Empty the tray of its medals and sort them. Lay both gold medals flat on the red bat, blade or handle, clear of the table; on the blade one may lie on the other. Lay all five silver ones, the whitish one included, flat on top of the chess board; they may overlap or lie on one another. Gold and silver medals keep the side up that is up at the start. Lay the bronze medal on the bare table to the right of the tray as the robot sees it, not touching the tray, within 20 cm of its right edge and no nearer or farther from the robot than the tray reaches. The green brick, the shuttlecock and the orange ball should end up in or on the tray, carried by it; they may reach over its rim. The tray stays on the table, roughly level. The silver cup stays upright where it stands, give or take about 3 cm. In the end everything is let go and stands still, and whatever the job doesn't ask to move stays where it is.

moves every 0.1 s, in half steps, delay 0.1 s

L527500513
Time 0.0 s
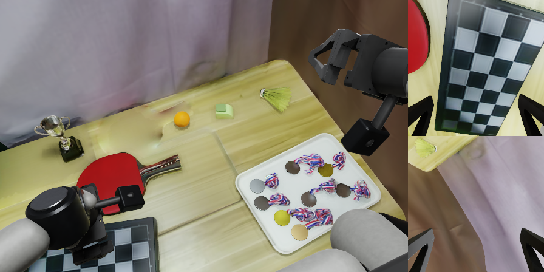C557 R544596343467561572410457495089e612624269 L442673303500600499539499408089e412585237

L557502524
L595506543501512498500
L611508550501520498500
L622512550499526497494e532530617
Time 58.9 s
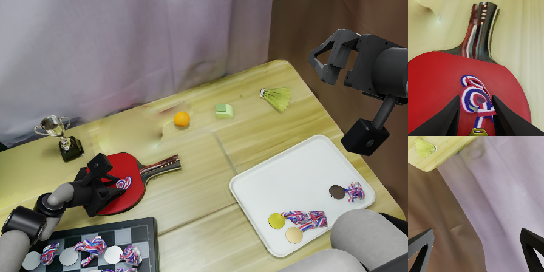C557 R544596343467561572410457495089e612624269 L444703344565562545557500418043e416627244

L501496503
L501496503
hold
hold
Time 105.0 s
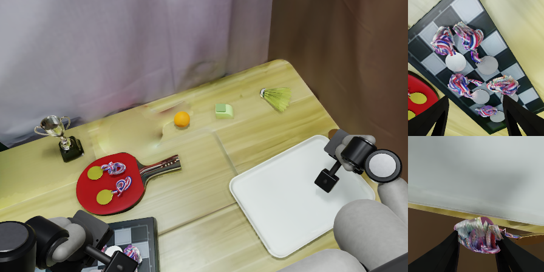C557 R592699362543584534431506572035e591657258 L442671292500600500455500411057e420568222

R534516512
R539516510500506496500e492506508
R500500500500500500500
R500500500500500500500
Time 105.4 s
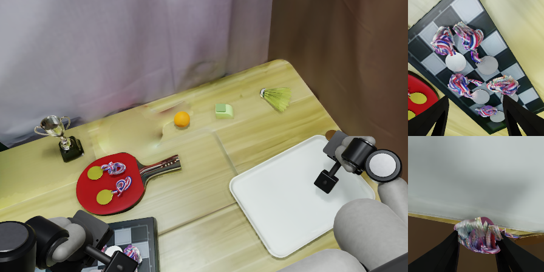C557 R591701363540584535429505570035e591657258 L442671292500600500455500411057e420568222

R502492501
R498494499
R498494499500506500500
R500494500500510500500
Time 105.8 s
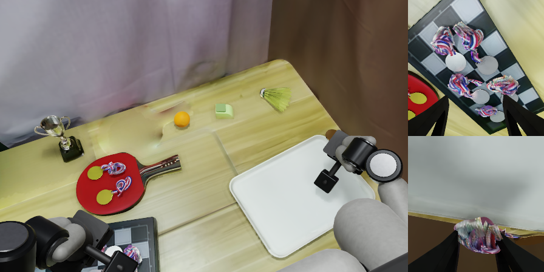C557 R591701363541585535430505571035e590658258 L442671292500600500455500411057e420568222

R498496499498514499500
R497496501498516499500
R499494502497514497500
R497496501494512498500
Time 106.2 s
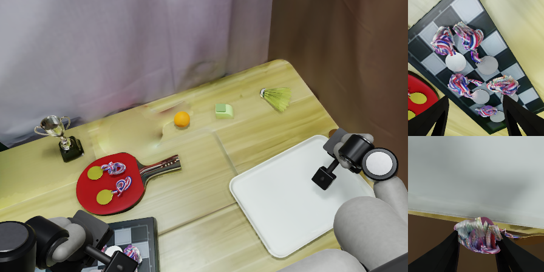C557 R592700363545584529437507577035e589659260 L442671292500600500455500411057e420568222

R497498501494512498500
R497498501493514497500
R497500501493514497500
R497498503494512498500
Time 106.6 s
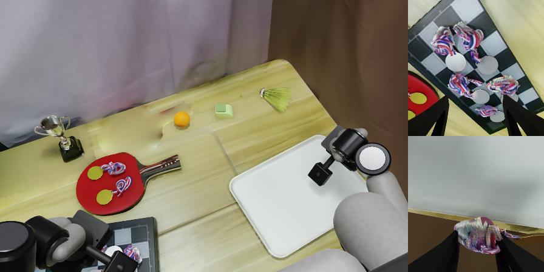C557 R591700363549585521444512582035e587660263 L442671292500600500455500411057e420568222

R499498502496510498500
R498498499496508498500
hold
hold
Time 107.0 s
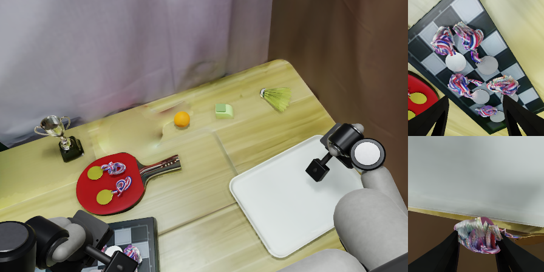C557 R592700363551584517448514584035e586660265 L442671292500600500455500411057e420568222

hold
hold
R502498501499494491500
R506496502501486483500
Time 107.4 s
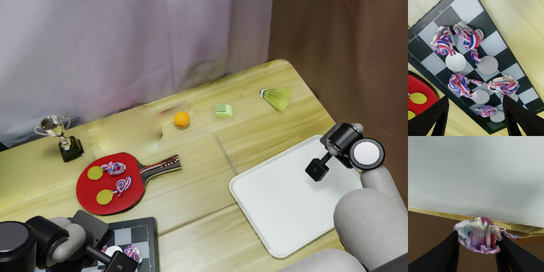C557 R592700363552584517449515585035e587660265 L442671292500600500455500411057e420568222

R506494502502480479500
R506494502502478479500
R507496503502480479500
R509496504501482481500
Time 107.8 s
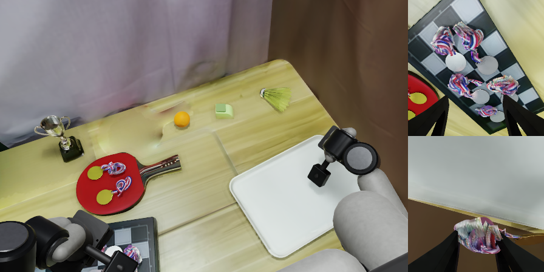C557 R593699363561576525441522578035e590658264 L442671292500600500455500411057e420568222

R509496504500486485500
R510496506501490487500
R511496505501494492500e494504498
R513496505e489508495
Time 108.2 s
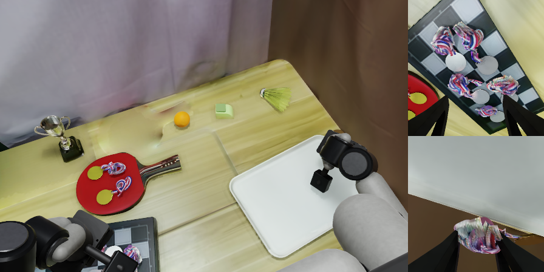C557 R593700363564571529436527572035e592657264 L442671292500600500455500411057e420568222

R515496506
R515496506
R517496507
R517496507
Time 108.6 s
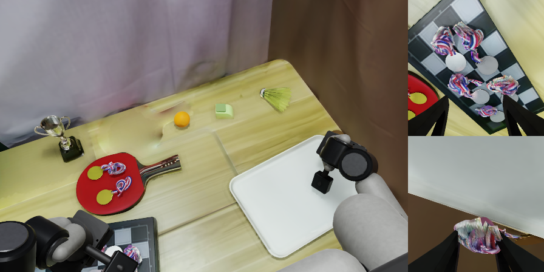C557 R593700363564571530436527572035e590658263 L442671292500600500455500411057e420568222

R517496507e489506500
R517496507e489506500
R517496507
R516498504
R516498504
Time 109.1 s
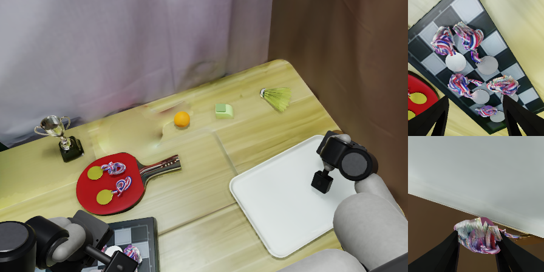C557 R593700364563572529436527572035e588659263 L442671292500600500455500411057e420568222

R516498504
R516498504
R516498504
R516498504
R516498504
R516498504
R516498504
R516498504
R510496502
R502496501500502500500
R503496499500504500500
R503498499500506500500
R504498495500508500500e477514499
R506500496500510500500e473516497
R504500495501506498500
hold
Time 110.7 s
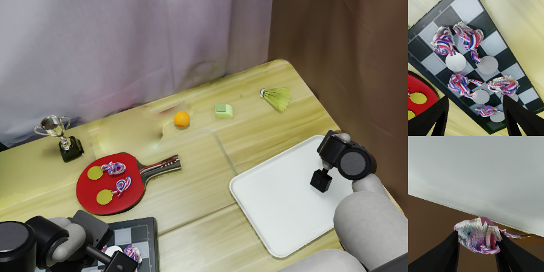C557 R593700363565572527440527575034e586661263 L442671292500600500455500411057e420568222

R503498499500500500514
R501498498500500500514
R499496497500500500510
R502492496e482510497
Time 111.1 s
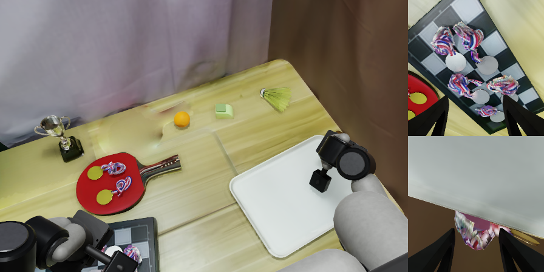C557 R593700363564572527439526575046e584661262 L442671292500600500455500411057e420568222

R499488497502502501500e474512494
R494486498505502504500
R487484499511500511500
R486486496515498517500
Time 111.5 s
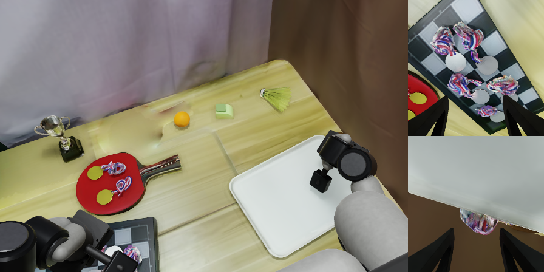C557 R593698362563573528440523576047e581663260 L442671292500600500455500411057e420568222

R486490492517498522500
R484492487516500524500e466510462
R481500488512500522500e462512467
R479506489511498520500
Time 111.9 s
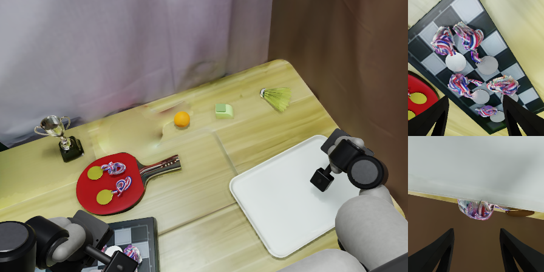C557 R591695361553577536438506579047e578664255 L442671292500600500455500411057e420568222

R483506493505498513500
R489504495501498507500
R492502499
R494500500
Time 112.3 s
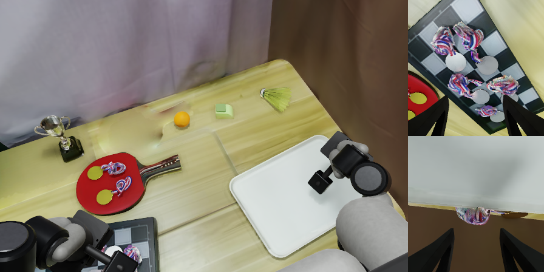C557 R590696360550578538438501578047e576665252 L442671292500600500455500411057e420568222

R491500501
R491502501
R494502500
R496500500
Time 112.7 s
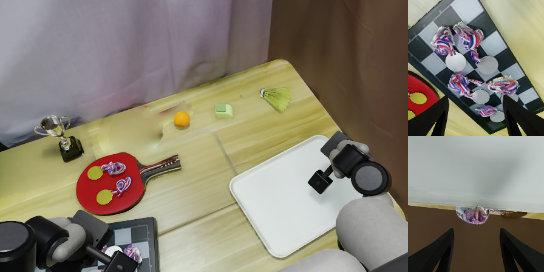C557 R589696360549578538437501578047e576665252 L442671292500600500455500411057e420568222

hold
hold
hold
R504502502500506500495
R506504502500510500495
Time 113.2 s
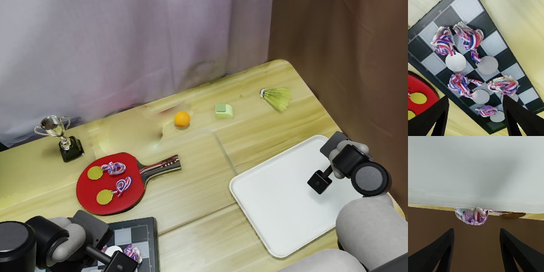C557 R589696360548579538438500578046e575665253 L442671292500600500455500411057e420568222

R511510505499518502491
R518514508497524501491
R518514509497526501491e460516529
R516514509497528501491e455516531
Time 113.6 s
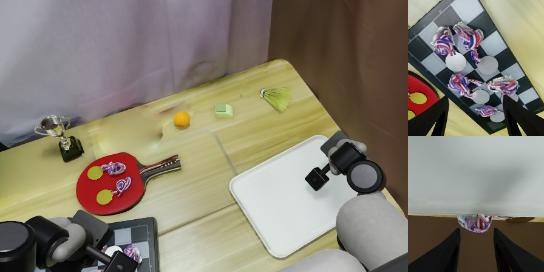C557 R591699361551580531449500586032e572666255 L442671292500600500455500411057e420568222

R512514507499520502491
R512512507500512500491
R511508505499506497491
R507506503499502497491
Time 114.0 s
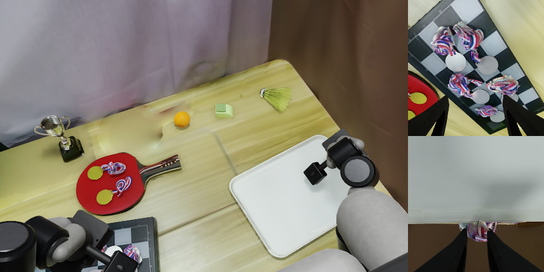C557 R593702361553581525457500590016e567668258 L442671292500600500455500411057e420568222

R505500504501502498493e482504508
R506500502501502498494e482504506
R503500503500502500495
R506498502
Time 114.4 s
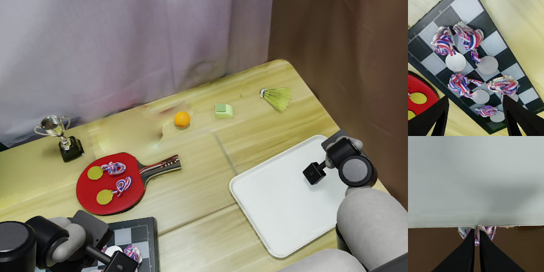C557 R593702362553581525458500591000e565668259 L442671292500600500455500411057e420568222

R506498502
R504498502
hold
hold
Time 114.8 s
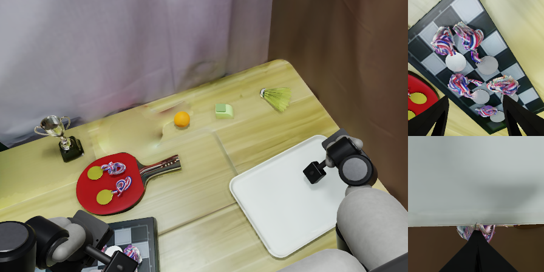C557 R593702362554581525458500591000e565668259 L442671292500600500455500411057e420568222

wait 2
R502502501
R504506502
R506506502
R506506502500498500500
R507504505502494501500e491502501
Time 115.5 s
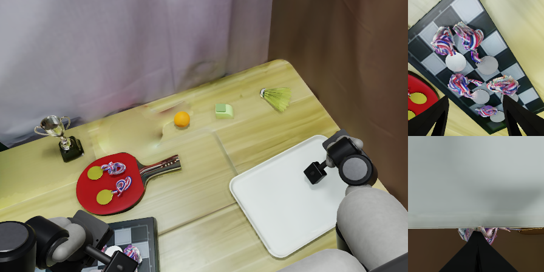C557 R594703362554581524458500591000e565668259 L442671292500600500455500411057e420568222

R507506503501492498500e490502498
R506506502501492498500
R506506502501490498500
R507506503503490499500
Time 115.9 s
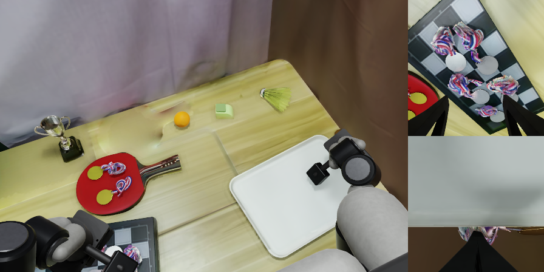C557 R595703363554580527454500589000e564669260 L442671292500600500455500411057e420568222

R500500500500500500500
R500500500500500500500
hold
hold
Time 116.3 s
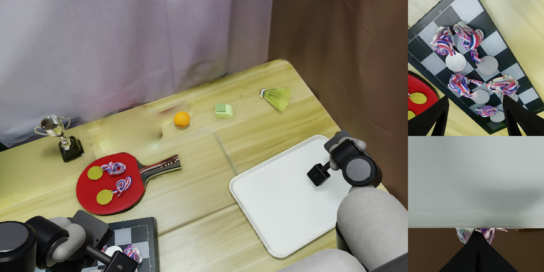C557 R595703363553580528453500588000e564668259 L442671292500600500455500411057e420568222

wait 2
R500498500
R498494499
R498488499
R496482498500496500500
R493478497500494500500
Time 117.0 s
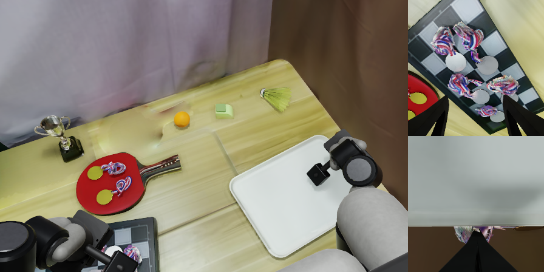C557 R594702363552580529451500587000e564668259 L442671292500600500455500411057e420568222

R489478495499492502500e488502497
R485480494499490502500e484502498
R483484493499492502500
R486492496499494502500
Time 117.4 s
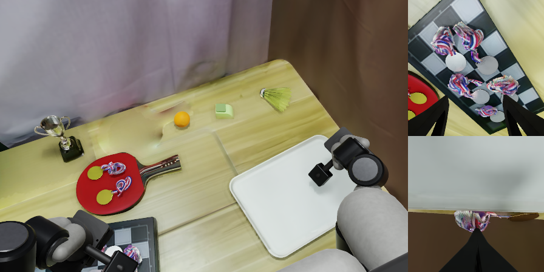C557 R592697363550580533446500584000e563669259 L442671292500600500455500411057e420568222

R495498496
R500502496
R498502495
R498502495
R498502495
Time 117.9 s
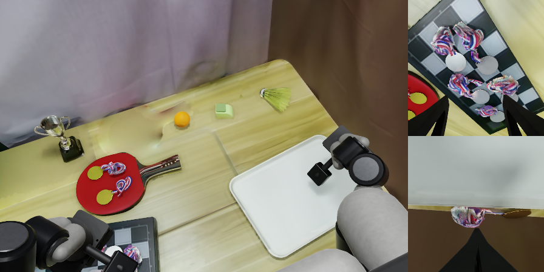C557 R592697363550580533445500583000e563669259 L442671292500600500455500411057e420568222

hold
hold
hold
R482492501501496507500
R464484504505492513500
